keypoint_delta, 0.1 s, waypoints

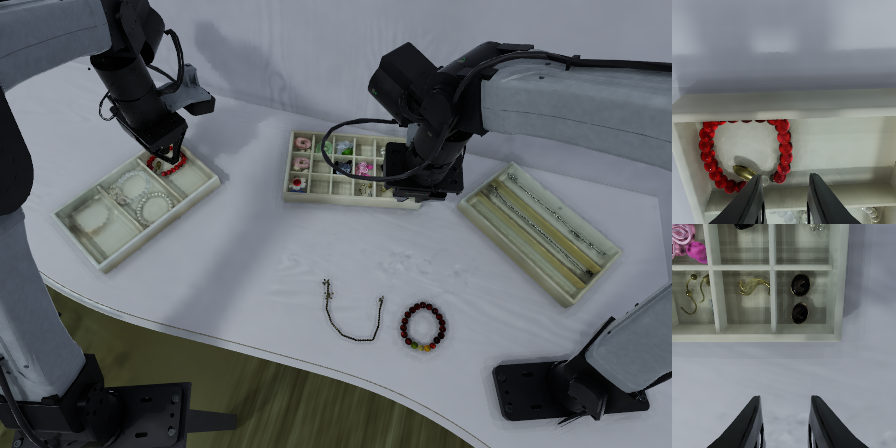R 128 513 312, -3 99 11, 100 4 -5, 24. L -260 542 401, 0 100 -2, 74 -2 -67, 23. Camera 593, 3 89 45, 100 -3 0

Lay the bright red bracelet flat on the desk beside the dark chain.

R504513530503500511513496513 L500501500504499497497499503
